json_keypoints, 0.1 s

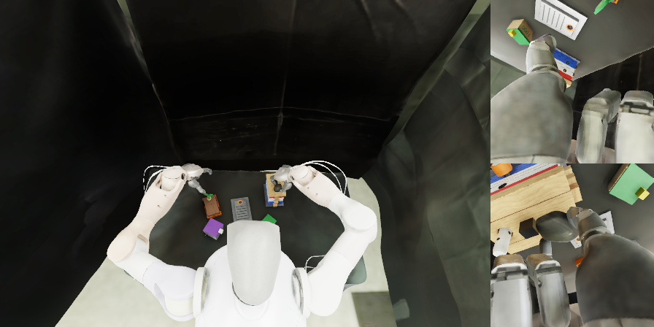R 532 -160 164, -1 0 -100, -84 -55 1, 39, tips -49 -73 200, -46 -122 200, -22 -78 97, -3 -80 91, 16 -85 80. L 527 224 219, -2 -27 -96, 98 -22 4, 93, tips -59 46 197, -59 156 196, -25 78 97, -3 80 93, 15 86 83. Camera -113 10 1352, 56 0 -83, 0 -100 -1
{"right": {"points": [532.9, -160.1, 283.9, 556.7, -143.9, 163.8, 507.2, -176.2, 164.1], "thumb": [-48.7, -73.2, 200.2], "index": [-45.8, -122.1, 199.8], "middle": [-21.8, -78.3, 97.4], "ring": [-2.6, -79.8, 90.8], "little": [15.7, -85.5, 80.3]}, "left": {"points": [529.6, 257.0, 334.6, 581.8, 212.1, 221.2, 471.7, 236.6, 217.1], "thumb": [-58.9, 46.3, 196.8], "index": [-58.5, 155.6, 196.4], "middle": [-24.7, 78.4, 97.3], "ring": [-2.9, 80.2, 93.3], "little": [15.0, 85.5, 83.0]}}

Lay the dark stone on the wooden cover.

{"right": {"points": [533.8, -159.8, 280.0, 541.4, -154.3, 159.9, 524.7, -165.3, 160.1], "thumb": [-48.8, -72.9, 200.3], "index": [-45.8, -122.2, 199.8]}, "left": {"points": [529.7, 257.0, 334.5, 582.7, 212.0, 221.2, 470.7, 236.9, 217.0], "thumb": [-58.7, 47.0, 197.0], "index": [-58.4, 155.3, 196.5], "ring": [-2.8, 80.1, 93.4]}}
